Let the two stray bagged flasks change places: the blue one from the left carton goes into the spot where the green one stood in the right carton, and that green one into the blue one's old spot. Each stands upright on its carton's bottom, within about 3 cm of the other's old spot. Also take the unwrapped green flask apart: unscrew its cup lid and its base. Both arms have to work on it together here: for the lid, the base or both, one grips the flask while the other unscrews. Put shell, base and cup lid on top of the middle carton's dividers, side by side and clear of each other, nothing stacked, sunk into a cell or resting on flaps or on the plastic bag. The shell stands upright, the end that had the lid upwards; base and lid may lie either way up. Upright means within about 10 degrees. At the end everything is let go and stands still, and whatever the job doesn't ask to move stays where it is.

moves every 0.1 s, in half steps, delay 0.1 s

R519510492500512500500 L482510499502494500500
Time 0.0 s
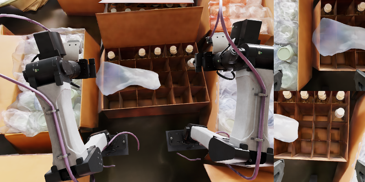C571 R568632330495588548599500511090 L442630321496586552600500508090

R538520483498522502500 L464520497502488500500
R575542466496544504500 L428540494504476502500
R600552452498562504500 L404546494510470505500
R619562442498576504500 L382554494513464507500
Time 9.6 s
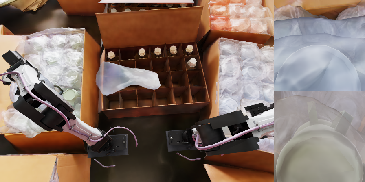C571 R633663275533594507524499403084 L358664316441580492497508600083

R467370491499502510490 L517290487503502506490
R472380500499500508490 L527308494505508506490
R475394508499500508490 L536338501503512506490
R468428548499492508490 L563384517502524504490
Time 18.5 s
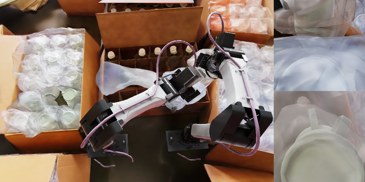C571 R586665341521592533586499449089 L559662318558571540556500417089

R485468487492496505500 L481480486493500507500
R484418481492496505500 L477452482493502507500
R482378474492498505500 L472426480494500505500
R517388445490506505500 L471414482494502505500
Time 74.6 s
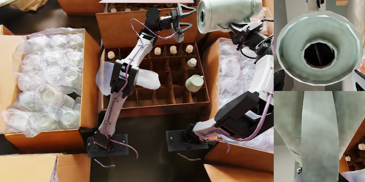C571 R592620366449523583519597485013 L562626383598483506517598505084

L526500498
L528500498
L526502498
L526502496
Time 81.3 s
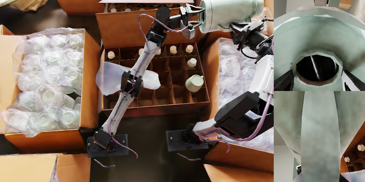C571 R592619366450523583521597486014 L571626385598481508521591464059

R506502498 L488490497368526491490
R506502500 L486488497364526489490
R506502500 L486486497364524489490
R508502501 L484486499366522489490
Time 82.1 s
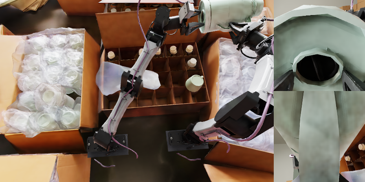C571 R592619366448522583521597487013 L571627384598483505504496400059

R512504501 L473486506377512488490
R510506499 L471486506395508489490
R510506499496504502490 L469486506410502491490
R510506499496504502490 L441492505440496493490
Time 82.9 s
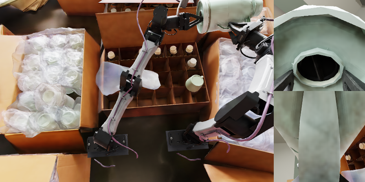C571 R591619366447522582520597487013 L569627382599483501489433427059

R516504501498506500490 L392506499500480496490
R516504501498506500490 L394506499500478496490
R518504501498508500490 L396506499500478496490
R518504501498508500490 L398506498500478496490
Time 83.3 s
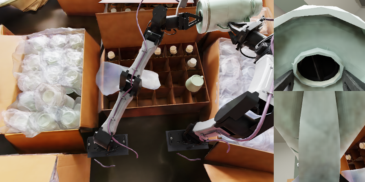C571 R590619366447522582520597487013 L568627383599483500489432427059

R518504501498508500490 L398506498500478496490
R520506500498508500490 L400508498500478496490
R520506500496508500490 L400508496500480496490
R518506499496508500490 L402508494498480496490
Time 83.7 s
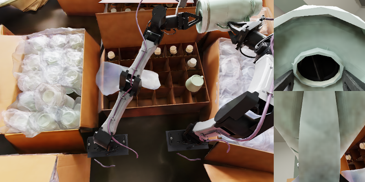C571 R590619366447522582521597488013 L568627383599483500489433427059

R516506501496506500490 L402510494498480496490
R532504501496506502490 L489490515502492498490
R548500502496506500490 L489490515502492498490
R568496502496506500490 L489490515500492498490
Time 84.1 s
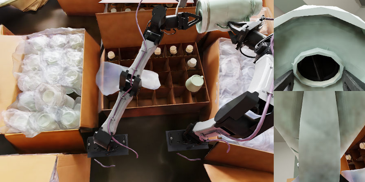C571 R590618366446522581520597487013 L568626383599483500488434426059

R588496501498508500490 L489492515498492498490
R596504500494510496490 L496494506
R596514506493514491490 L518498475502508502490
R582540505486524477490 L538498453502518504490
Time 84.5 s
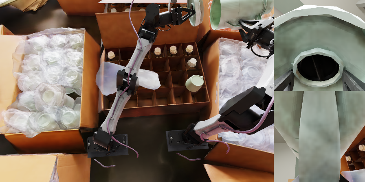C571 R603615366449522583521597487013 L559626393597481515498433426059

R570564500479534466490 L549496442504522504490
R567584493472546454490 L549494440504522504490
R571592486467556441490 L549494440506522504490
R577588470465560435490 L549494440506522504490
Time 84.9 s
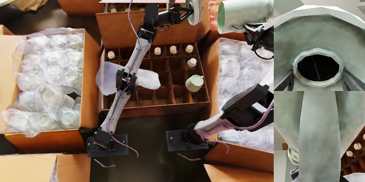C571 R608625365463536585531592474013 L559626393597481515498432427059

R579572462466560427490 L549494438506522502490
R588560453466560423490 L549494440506522502490
R599554446466560421490 L549494438506524502490
R606548434467562419490 L547492438506524502490
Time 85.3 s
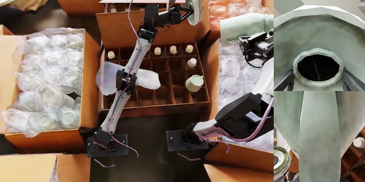C571 R613638357497560580548571449013 L559627393597481515498432427059

R609542425465562419490 L547490438506524502490
R608530412465562419490 L547490438506524502490
R608518405465562419490 L547490438506524502490
R607506394465564419490 L547490438506524502490
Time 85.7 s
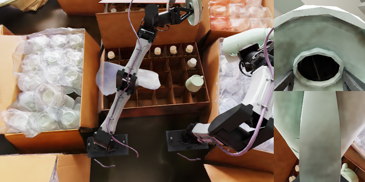C571 R619647345529570566554544429013 L559627393597481515498432427059

R604496386463564419490 L547490438506524502490
R596488379462566423490 L543490441506522504490
R591480375462566425490 L530492454506518504490
R581472390469560433490 L508492473504512502490
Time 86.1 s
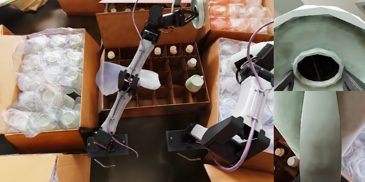C571 R624650332556568547550518415013 L566627387598481508493432427059

R572468406475554442490 L495490486504506502490
R562464433486544455490 L489490493
R554462452493536463490 L488490495
R547464464498530470490 L488488495
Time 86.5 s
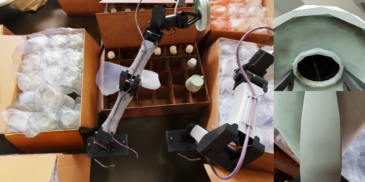C571 R628650324570563534542501409014 L567627386598481506492433427059

R543466469500528474490 L488490495
R539470469500526476490 L488490495
R537470471500526478490 L488490495
R537470471502526478490 L488490495
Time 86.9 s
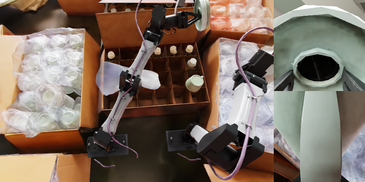C571 R629650323571562533542500409014 L567627386598481506492433427059

R537470471502528478490 L488490495
R537470471502528478490 L488488495
R537470471502528480490 L490488495
R537472471502526480490 L494486496
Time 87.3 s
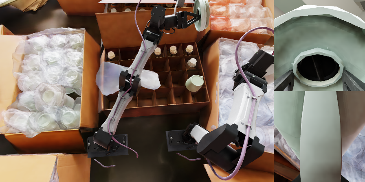C571 R629650323571562533542500409014 L566627386598482505492432427059

R537472471502526480490 L497486494
R537472471502526480490 L498484494
R537472471502526480490 L498484494
R537472471502526480490 L498484494
R534474473502526480490 L498484494
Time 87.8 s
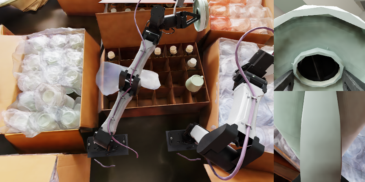C571 R630649323573560533541500409014 L566627386598483505492432427059

R528478474499524484490 L498484494
R522484476499520488490 L498484494
R518488475497518490490 L498484494
R516490477497516492490 L498484494
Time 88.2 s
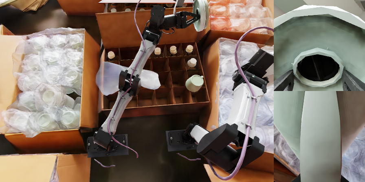C571 R631648323576557531538500408014 L566628386598483505492432427059

R516490479497516492490 L497482494
R516490477497516492490 L497482492
R516490477497516492490 L497482492
R516490477497516492490 L497482494
R516490479497516492490 L497482494
R516490479497516492490 L498482494
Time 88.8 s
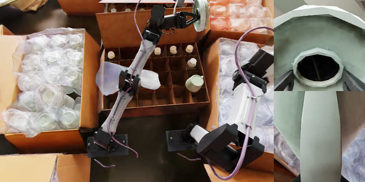C571 R632647322577557530537499407014 L566628386598483505492432427059

R514490481499514492490 L504486496502498498490
R513492483498512494490 L512492499498496502490
R511492483498512494490 L522498502494492503490
R511494485498512494490 L534508505489488507490
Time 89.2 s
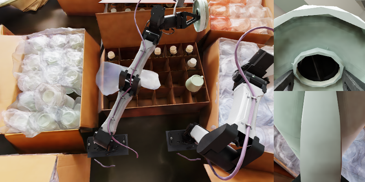C571 R632647322577556529536499407014 L567630387599485507494431428059

R509494485498510494490 L544514506487484511490
R511494485498512494490 L554522502485482517490
R511494483498512494490 L558532499482480523490
R511494485498512496490 L558542497482478529490
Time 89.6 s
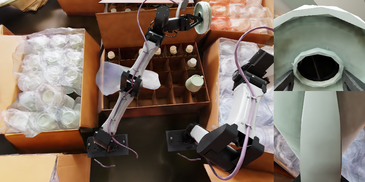C571 R632647322577556529536499407014 L573634387599492513503426433059

R511494483498512496490 L554564496479476536490
R509494485496510496490 L551596492476474546490
R509494485497510494490 L547636486471476558490
R509494485497510494490 L540672475466478567490
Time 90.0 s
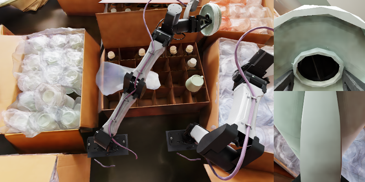C571 R632647322577556529536499407014 L581638383597510523523426437059

R509494485496510496490 L529686460468482576490
R511494483497510494490 L513692443469486584490
R511494483497510494490 L496698425473492590490
R509494485497510494490 L477698410474498594490
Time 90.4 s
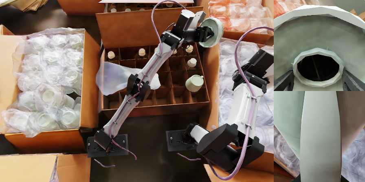C571 R632647322577556529536499407014 L585654374587542527550433444059

R509494485496510496490 L458692396476504596490
R509494485497510494490 L439682385476510598490
R511494483497510494490 L422666375478516601490
R509494485497510494490 L408648372480520599490
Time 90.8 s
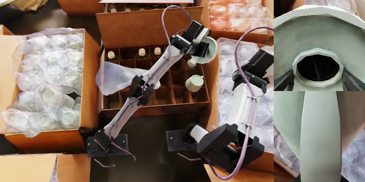C571 R632647322577556529536499407014 L582668362568569523567452444059

R509494485496510496490 L394632369478526599490
R509494485496510496490 L386610370478528595490
R511494483497510494490 L380592374479530591490
R509494485497510494490 L381576382479530585490
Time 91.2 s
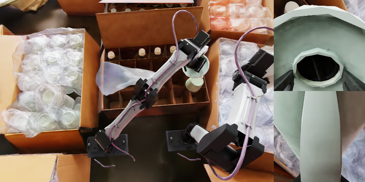C571 R632647322577556529536499407014 L571678344538592512573479435059

R509494485496510496490 L383560390480530579490
R509494485496510496490 L390552401480528573490
R511494483496510496490 L397554411478524566490
R509494485497510494490 L408554424479518558490
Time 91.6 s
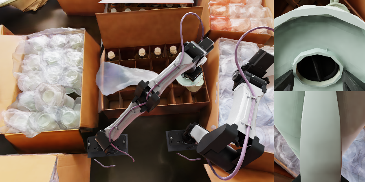C571 R632647322577556529536499407014 L563678336521597509567493426059

R509494485497510494490 L419552435478512550490
R509494485496510496490 L432546446481508541490
R509494483496510496490 L443544455481504535490
R509494485497510494490 L451542458483502531490
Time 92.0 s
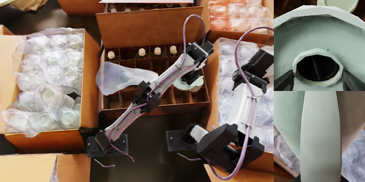C571 R632647322577556529536499407014 L559679333512599507564498423059

R509494485497510494490 L455542460484500529490
R509494485496510496490 L459542461484500527490
R511494483496510496490 L459542461482500527490
R509494483497510494490 L459542461482500527490
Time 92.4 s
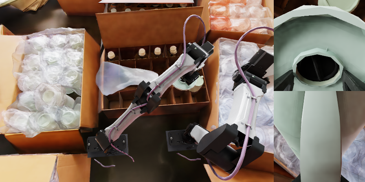C571 R632647322577556529536499407014 L558678333511599507564498423059

R509494485497510494490 L459542461482500527490
R509494485496510496490 L459548461482500527490
R509494485496510496490 L459554461482500529490
R509494485496510496490 L459554461482500529490
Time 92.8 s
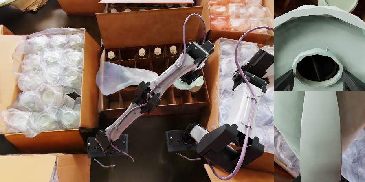C571 R632647322577556530536499407014 L558678333511599507564498423059

R509494485496510496490 L461550463482500527490
R509494485496510496490 L461550463482500527490
R509494485496510496490 L461548463482500527490
R509494485496510496490 L461550463482500527490
R509494485496510496490 L461548463482500527490
R509494487496510496490 L461550463482500527490
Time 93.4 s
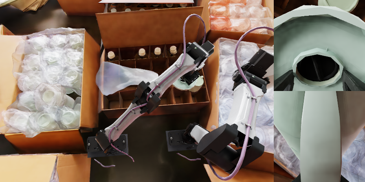C571 R632647322578556528535499406014 L558678333511599507564498423059

R507496489498508496490 L461550461482500527490
R505498492 L461550463482500527490
R502498496 L461552463482500527490
L461552461482500527490
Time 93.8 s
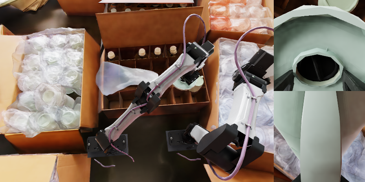C571 R633646321580555526532497405014 L558678333511599507564498423059

L461550463482500527490
L461550463482500527490
L461546463482500527490
L461546463482500527490
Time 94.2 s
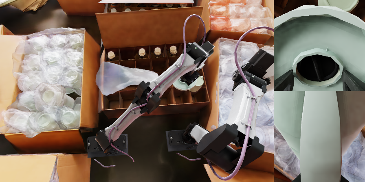C571 R633646320580554525532497405014 L558678333511599507564498423059

L461548463482500527490
L457560458479500530490
L457562458479500530490
L457564458479500530490
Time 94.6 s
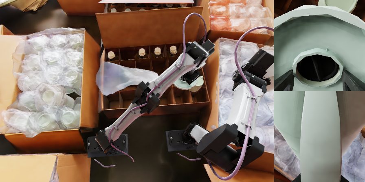C571 R633646320580554525531497405014 L559677333512599508564498423059

L457560460479500530490
L461552463482500527490
L463548463484500525490
L463550463482500527490
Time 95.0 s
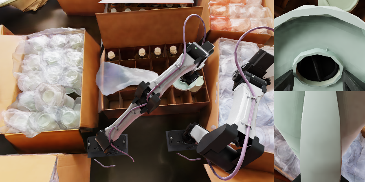C571 R633646320580554525531497405014 L558678333510599506564498423059

L463548463482500527490
L463546465484500525490
L459562461479500530490
L455570458477500532490
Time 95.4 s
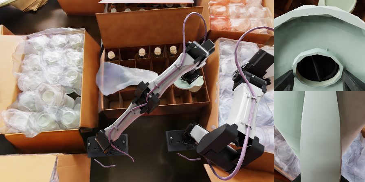C571 R633646320580554525531497405014 L558677333512599508564498423059

L459560461480500528490
L459564461480500528490
L459564461480500528490
L461556463482500527490
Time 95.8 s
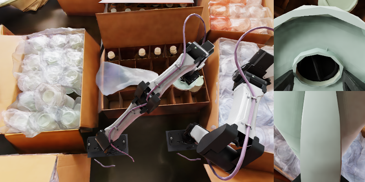C571 R633646320580554525531497405014 L558679332510599506564498423059

L465544465484500525490
L465542465484500525490
L463542465484500525490
L461554463482500527490
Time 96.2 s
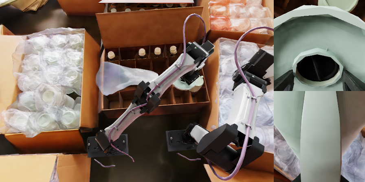C571 R633646320580554525531497405014 L559676333512599508564498423059

L457562460479500530490
L459562461480500528490
L461556463482500529490
L461556463482500529490
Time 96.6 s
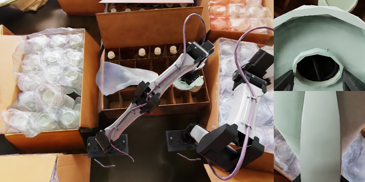C571 R633646320580554525531497405014 L558677333512599507564498423059

L461554463482500527490
L461558463482500529490
L459560461480500528490
L461556463482500529490
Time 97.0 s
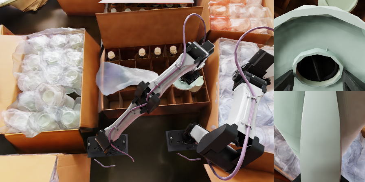C571 R633646320580554525531497405014 L558677333511599507564498423059

L461558463482500529490
L457574458479500530490
L452594454475500534490
L448618450473500536490
L450624452475500534490
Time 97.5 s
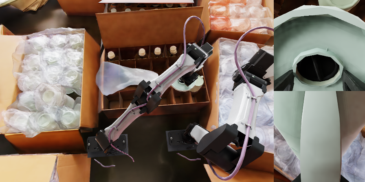C571 R633646320580554525531497405014 L556686331505600502564498423059

L454618454479500530490
L457610458484500525490
L461608461486500523490
L459608461486500521490
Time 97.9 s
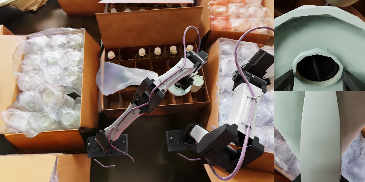C571 R633646320580554525531497405014 L555697330501600499564498423059

L461600461488500519490
L455602456486500521490
L454582454486500523490
L452566454484500523490
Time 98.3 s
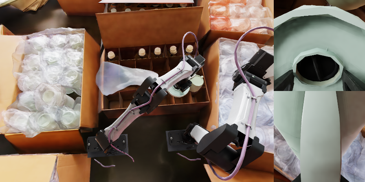C571 R633646320580554525531497405014 L557704332504600501564498423059

L448560450484500525490
L444560447482500527490
L442560445482500527490
L440560445482500529490
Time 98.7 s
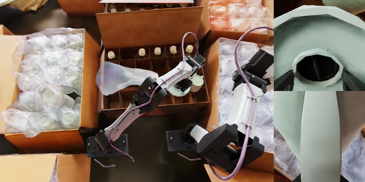C571 R633646320580554525531497405014 L558704332505600502564498423059

L440560445482500529490
L438560443480500528490
L438560443480500528490
L438560443480500528490
L438560443480500528490
L438560443480500528490
L440558445482500529490
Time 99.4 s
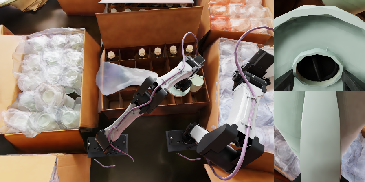C571 R633646320580554525531497405014 L557705331503600501564498423059

L446548451484500525490
L455538462486500521490
L458532468489500517490
L458532470489498517490
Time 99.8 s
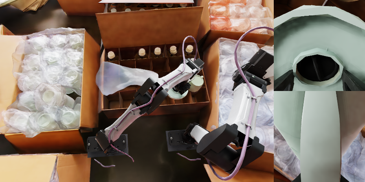C571 R633646320580554525531497405014 L555707329499600499563499423059

L460532471489498517490
L460532471489498517490
L460532471489498517490
L460532471489498515490
L460532471489498515490
L460532471489498515490
L462530473489498515490
L464528473489498515490
L466524475491498513490
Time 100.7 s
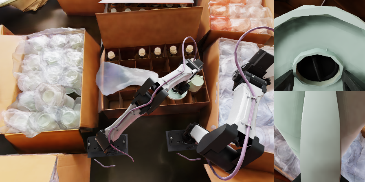C571 R633646320580554525531497405014 L554708328498600498563499423059

L468524477491498513490
L468524477491498513490
L468522477491498513490
L468522477491498513490
L468536477491498513490
L470546477491498513490
L468558477489498513490
L470568479489498513490
L470578477489498515490
